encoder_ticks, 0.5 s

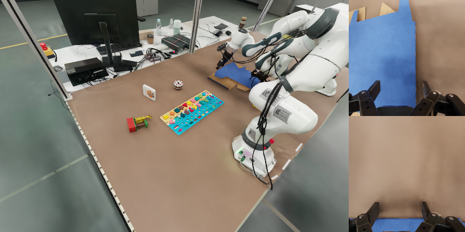R joints 41 59 -3 -69 -9 142 39, 643 -29 4, 25 3 -97, 13 -99 0, 80. L joints -95 34 30 -125 0 174 14, 307 -44 38, 35 -21 -91, -93 -12 -34, 80. Camera -58 1153 752, 48 -46 -75, -63 -77 8
2519,2715,2016,1259,1945,3659,2489,80,965,2439,2388,631,2047,4029,2206,80

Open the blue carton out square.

2523,2702,2015,1235,1944,3668,2494,80,1008,2463,2361,651,2046,4047,2219,80
